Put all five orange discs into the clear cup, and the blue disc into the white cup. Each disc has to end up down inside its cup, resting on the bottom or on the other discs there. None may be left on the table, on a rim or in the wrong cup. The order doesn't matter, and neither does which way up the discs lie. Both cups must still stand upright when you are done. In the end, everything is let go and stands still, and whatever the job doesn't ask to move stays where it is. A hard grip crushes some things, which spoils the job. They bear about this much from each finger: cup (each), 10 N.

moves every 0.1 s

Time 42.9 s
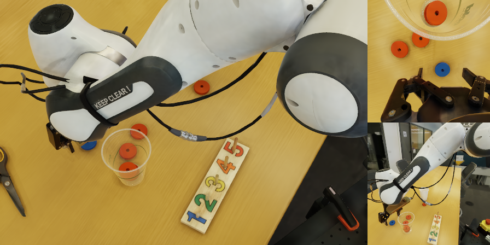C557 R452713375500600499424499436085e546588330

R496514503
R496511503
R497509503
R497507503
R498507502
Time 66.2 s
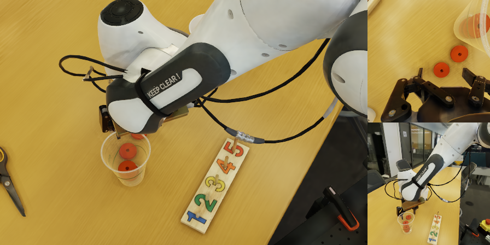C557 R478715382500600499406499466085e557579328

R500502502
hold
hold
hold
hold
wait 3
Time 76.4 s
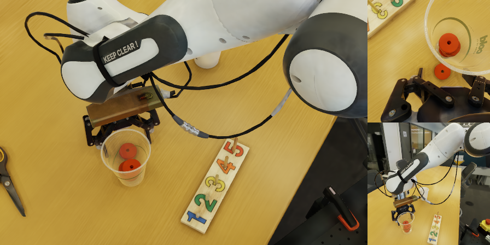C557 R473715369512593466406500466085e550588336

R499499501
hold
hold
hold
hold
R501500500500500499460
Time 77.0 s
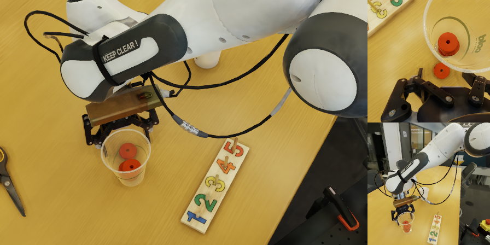C557 R473715369512593466406500466084e550589336

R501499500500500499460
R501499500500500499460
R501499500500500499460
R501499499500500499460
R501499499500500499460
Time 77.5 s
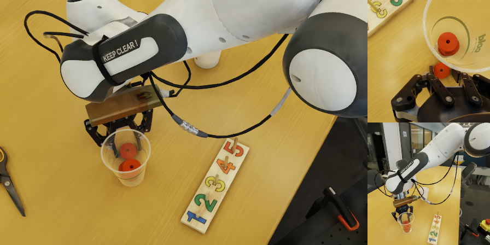C557 R472715369512593466406500466040e550589336

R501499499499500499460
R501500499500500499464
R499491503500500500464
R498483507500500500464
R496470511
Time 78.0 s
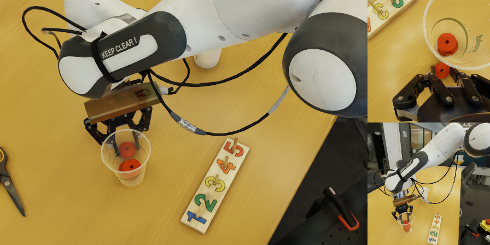C557 R472714370513593466406500466037e550589336

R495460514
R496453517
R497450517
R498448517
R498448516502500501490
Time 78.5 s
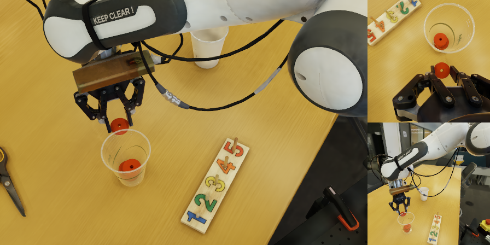C557 R470699375513593466406500465037e551587335

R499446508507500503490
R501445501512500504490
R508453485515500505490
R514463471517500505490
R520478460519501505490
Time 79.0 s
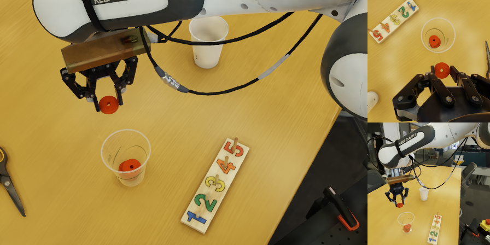C557 R466680375507597476406498465037e557579327

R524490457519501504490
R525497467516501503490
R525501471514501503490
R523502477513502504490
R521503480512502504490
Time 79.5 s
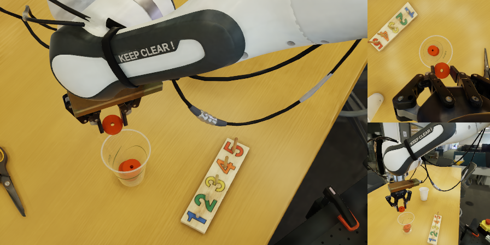C557 R469679363504599489407500464037e565571314

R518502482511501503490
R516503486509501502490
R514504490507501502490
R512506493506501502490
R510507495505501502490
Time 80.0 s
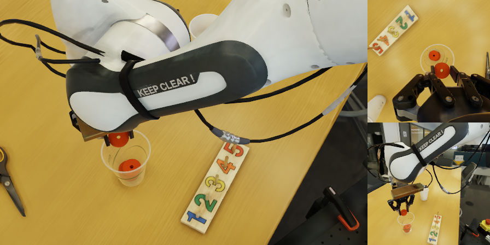C557 R473681358502600495406500465037e569568309

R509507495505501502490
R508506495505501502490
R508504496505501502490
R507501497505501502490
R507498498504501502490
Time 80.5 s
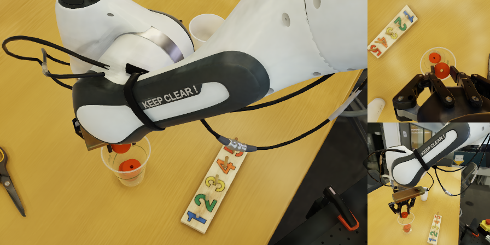C557 R473684356502600496406500465037e569568308

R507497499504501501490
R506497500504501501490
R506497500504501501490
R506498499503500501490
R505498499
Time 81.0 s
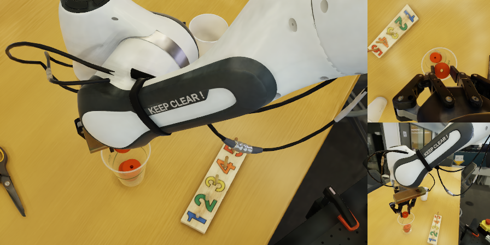C557 R474684356501600499406500466037e570567307

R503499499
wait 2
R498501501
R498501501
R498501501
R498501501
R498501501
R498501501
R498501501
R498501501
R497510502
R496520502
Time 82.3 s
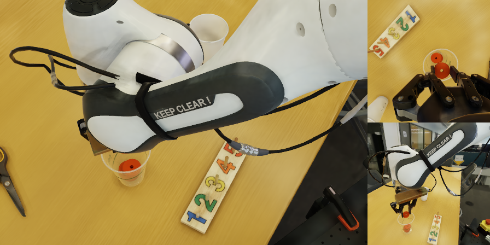C557 R475684356501600500406500465037e571567306

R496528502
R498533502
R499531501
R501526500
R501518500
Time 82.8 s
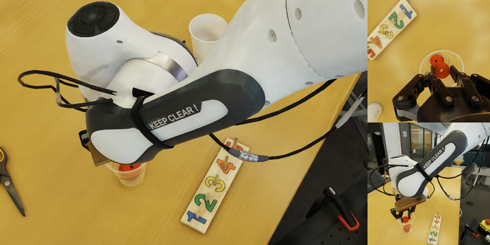C557 R474694356501600499406500465037e567569310

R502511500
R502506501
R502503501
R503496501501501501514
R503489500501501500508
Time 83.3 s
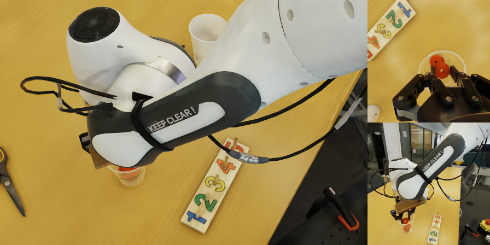C557 R473696356501600499406500465040e566569311

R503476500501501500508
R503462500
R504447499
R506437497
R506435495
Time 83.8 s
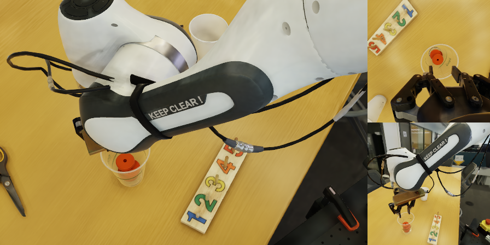C557 R473683358500600501406501466044e570568307

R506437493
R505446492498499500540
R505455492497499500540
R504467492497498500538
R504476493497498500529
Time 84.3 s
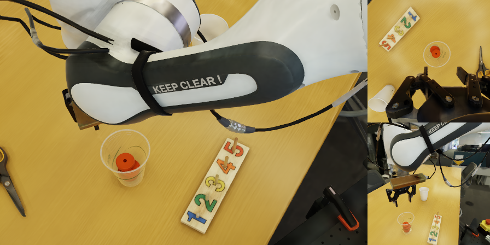C557 R473666358500600503406501467070e575565302

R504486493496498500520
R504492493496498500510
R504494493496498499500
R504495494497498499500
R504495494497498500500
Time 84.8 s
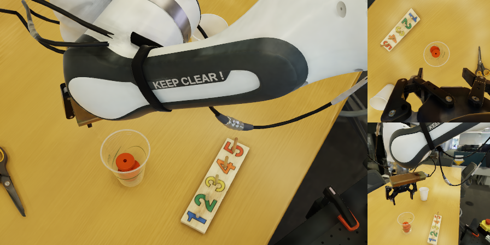C557 R473664358500600502406501467085e576565301

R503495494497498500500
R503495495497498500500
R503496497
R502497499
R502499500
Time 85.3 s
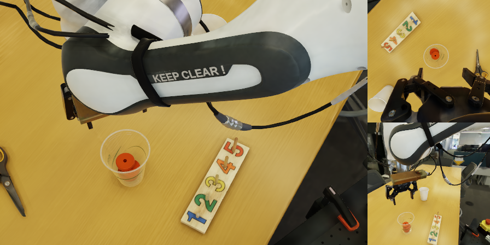C557 R474663356500600500406500465085e576565301

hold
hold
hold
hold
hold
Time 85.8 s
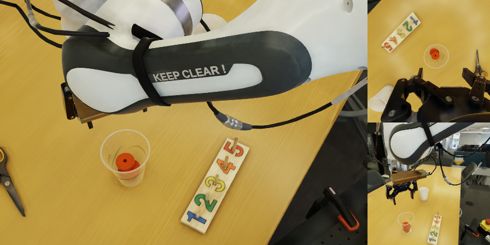C557 R474663356500600499406500465085e576565301

hold
hold
hold
hold
hold
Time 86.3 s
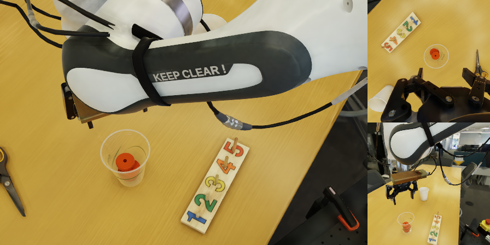C557 R474663356500600499406500465085e576565301

hold
hold
hold
hold
hold
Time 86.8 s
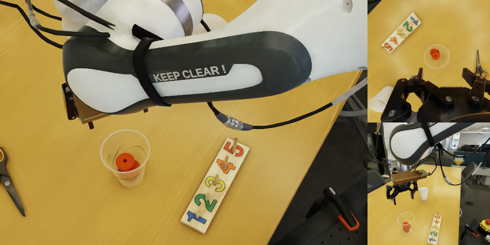C557 R474663356501600499406500465085e576565301

done
